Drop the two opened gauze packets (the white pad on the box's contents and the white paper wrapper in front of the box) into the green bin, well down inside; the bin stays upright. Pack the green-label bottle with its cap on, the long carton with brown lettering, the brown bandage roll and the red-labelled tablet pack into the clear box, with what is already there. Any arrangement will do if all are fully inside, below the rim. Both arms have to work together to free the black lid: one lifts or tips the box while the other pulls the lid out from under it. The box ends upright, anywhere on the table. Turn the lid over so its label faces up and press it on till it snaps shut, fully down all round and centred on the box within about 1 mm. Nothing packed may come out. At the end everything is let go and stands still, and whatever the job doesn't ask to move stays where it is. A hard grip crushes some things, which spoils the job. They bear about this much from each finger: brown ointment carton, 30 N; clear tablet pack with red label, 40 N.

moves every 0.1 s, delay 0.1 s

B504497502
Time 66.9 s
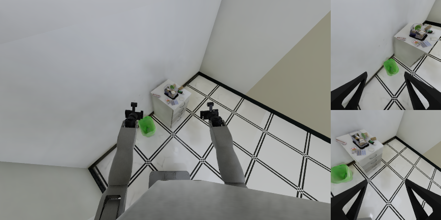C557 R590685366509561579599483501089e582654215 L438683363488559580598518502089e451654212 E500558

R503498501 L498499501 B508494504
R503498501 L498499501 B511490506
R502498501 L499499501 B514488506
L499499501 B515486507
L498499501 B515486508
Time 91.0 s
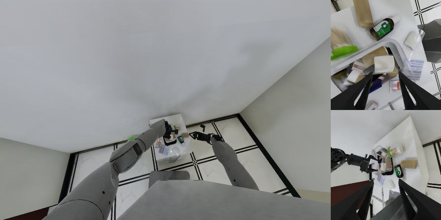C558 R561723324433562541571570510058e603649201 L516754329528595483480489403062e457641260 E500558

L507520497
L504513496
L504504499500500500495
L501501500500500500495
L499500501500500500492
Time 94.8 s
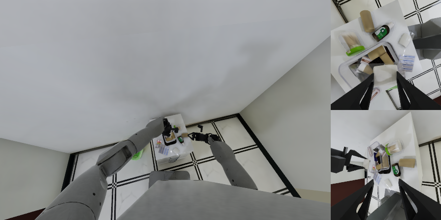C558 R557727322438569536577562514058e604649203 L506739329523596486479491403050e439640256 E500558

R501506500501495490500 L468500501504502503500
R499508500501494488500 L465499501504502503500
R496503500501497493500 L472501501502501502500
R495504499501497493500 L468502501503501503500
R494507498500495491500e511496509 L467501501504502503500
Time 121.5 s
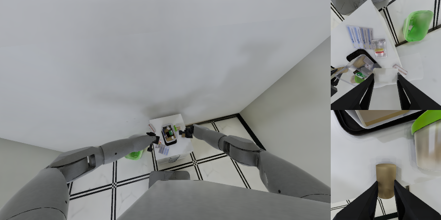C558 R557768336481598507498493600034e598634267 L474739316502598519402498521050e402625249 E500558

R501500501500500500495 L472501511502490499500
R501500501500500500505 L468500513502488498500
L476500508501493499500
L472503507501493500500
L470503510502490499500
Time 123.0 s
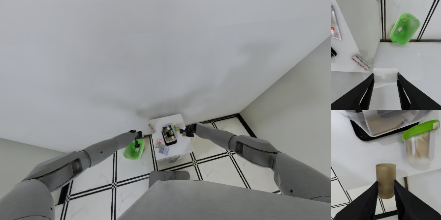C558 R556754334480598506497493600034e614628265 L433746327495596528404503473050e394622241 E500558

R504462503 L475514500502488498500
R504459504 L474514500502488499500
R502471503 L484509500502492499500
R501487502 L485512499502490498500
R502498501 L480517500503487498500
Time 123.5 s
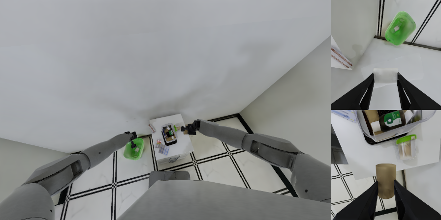C558 R559740336480598507498492600033e624622265 L421751326492595530410506457050e395624238 E500558

L477517500502487499500
R498500498 L476520496502488499500
R498500498 L475521496503486498500
L479520497503487498500
L479521495502488498500
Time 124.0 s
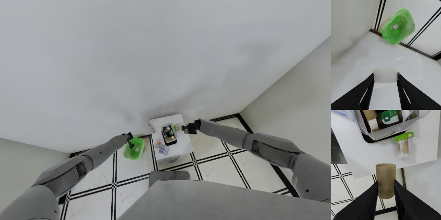C558 R560740337480598507498492600033e625621265 L407760325486594532422509438050e399628237 E500558

L479521496502488498500
L479519498502488499500
L490513499502492499500
L494510499502494499500
L494510500502494498500
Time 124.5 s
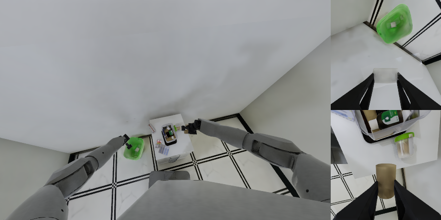C558 R559740336480598507498492600033e625621265 L397767324483593532433513427050e405632237 E500558

L492510500501493499500
L493508499501494499500
L497506501501496499500
L498505502501496499500
L498505501501496499500
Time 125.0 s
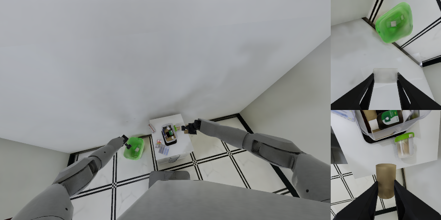C558 R559740336480598507498492600033e625621265 L392771322480593531439514422050e409635238 E500558

L499505502501497499500
L498505501501497499500
L499504502501497499500
L503501504
L505500504
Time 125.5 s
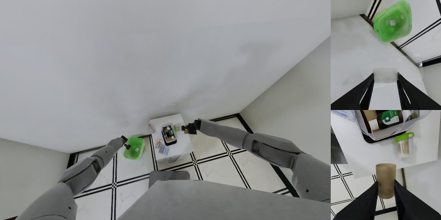C558 R559740336480598507498492600033e625621265 L389773322479593531443514419050e412636239 E500558

L505500504
L504500503
L505500503
L504500503
hold
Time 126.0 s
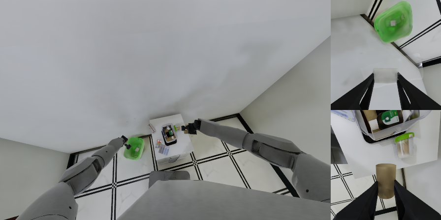C558 R559740336480598507498492600033e625621265 L391773322480593532443515419050e412636239 E500558

hold
hold
hold
hold
R490501501499508501500 L499500499500500500522
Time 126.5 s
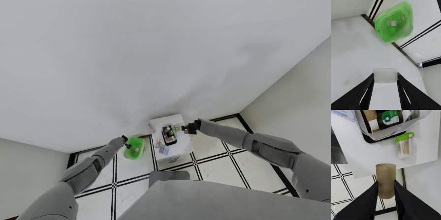C558 R559740336480598507498492600033e624622264 L391773323480593532443515419050e413636240 E500558

R479500501499516501500 L499500499500500500522
R470501500499519502500 L499500499500500501516
R467502497498518502500
R468502496497518502500
R470502498498519502500
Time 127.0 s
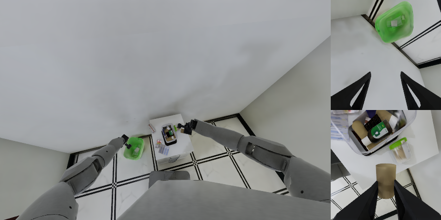C558 R548740336482598510529496596033e618628262 L391773323480593532443516419071e411636239 E500558

R475502498498516502500 L511491502499505501500
R478503496498513501500 L524483504498509501500
R481503497498513501500 L529477507499512500500
R482502499499513501500 L525477505498511501500
R481502499499513501500 L524476505498511502500
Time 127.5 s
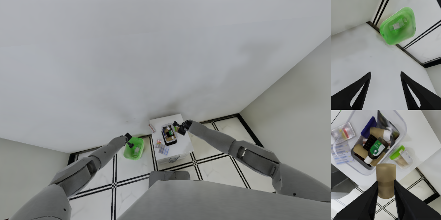C558 R537739337482598513553498585033e609636257 L403765326484593532433514427071e405632237 E500558

R481503498499513501500 L526476506498512502500
R480503497498513501500 L529476508498512501500
R480504496498512502500 L529476508498512501500
R480503497498512502500e479510492 L528476507498512501500
R481503497498513501500e479509493 L528477505498512501500
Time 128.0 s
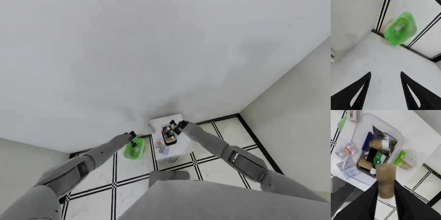C558 R528739337483597515571501570033e598642252 L418755328489594531420510441071e398627237 E500558

R482502499498513500500 L529479504498512501500
R481500501499513501500 L531479504498512501500
R479502498499513502500 L533481501498512501500
R480502498498513502500 L534483500498513501500
R481503497498513501500e477506495 L533485498497513501500
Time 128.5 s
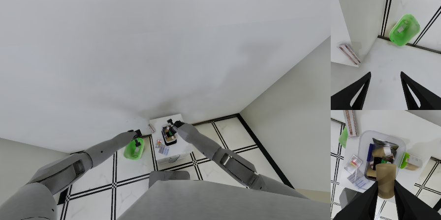C558 R519739337486598517586503551033e587646248 L434746328494595529409507459071e396624240 E500558

R482503498498512501500 L532488496497512502500
R482502501499513501500 L534489495498511501500
R482504500499513501500 L536491493498512501500
R483513495498509501500e483501502 L538494489498512501500
R487519495498505501500e491497509 L540496488498512501500
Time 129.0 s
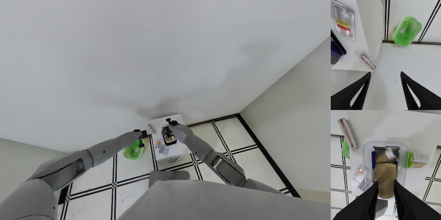C558 R511741336489598517594505532033e576648246 L449741325496597526403502478071e396624242 E500558

R494520500499503500500 L540497487498511500500
R505518510502503499500 L538499486498511500500
R504521508 L537501486498511501500
R504524504 L537502485498511501500
R503520501e494495513 L538503485498511501500
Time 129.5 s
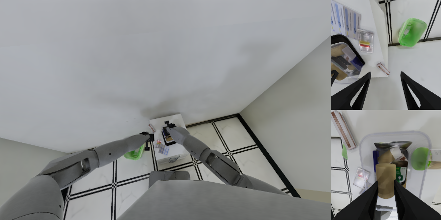C558 R510753336489598517595506530033e572647249 L466741318500597522400501496071e401626244 E500558

R499512501e496495512 L536504485498511501500
R501507506 L531504488498510501500
R504504509 L524502492499508500500
R504502506 L516506497500505500500
R503501502 L510511499
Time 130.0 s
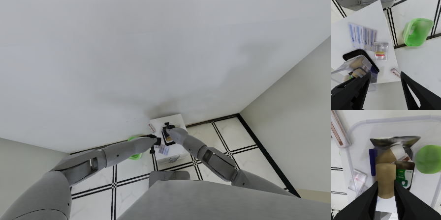C558 R509757336488598517595506530033e569645252 L480743312502598520401500510071e406629247 E500558

R503501502 L507513498499502501500
R503501502 L507511497
R503500502e505497506 L507508498
R503501501e505497507 L506507498500502500500
R503499503 L505507499
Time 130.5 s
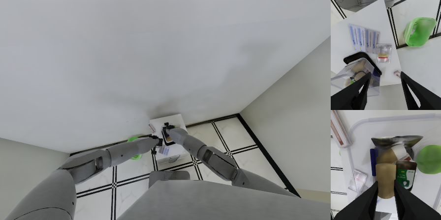C558 R507757334488598516595507531033e570645253 L482747312502598519401500512071e410631248 E500558

R503498505 L505507498
R502500502 L505507499500502500500
L504505499
L502503499e503504497
hold
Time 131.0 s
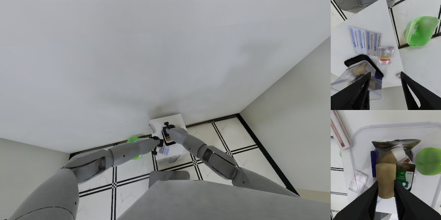C558 R508756336488598517595506531033e570645254 L484750311503598519401500514071e412632248 E500558

L501502497
L501501498
hold
hold
R500500500500500500514 L501515501
